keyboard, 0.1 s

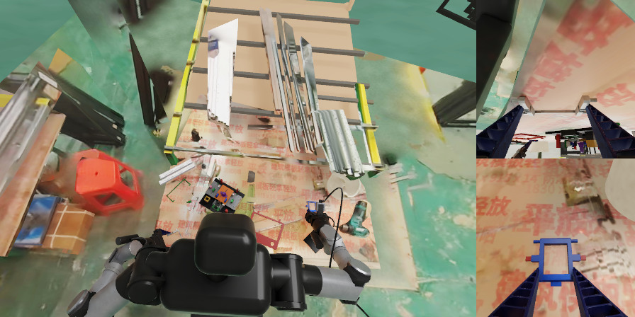R 447 1368 314, 3 70 71, 100 0 -5, 45. L -335 1365 142, 44 87 23, -46 -1 89, 86. Camera 1379, 1 91 42, 100 -1 0

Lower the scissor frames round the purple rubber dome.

R> x13 L> r1 w1 x13
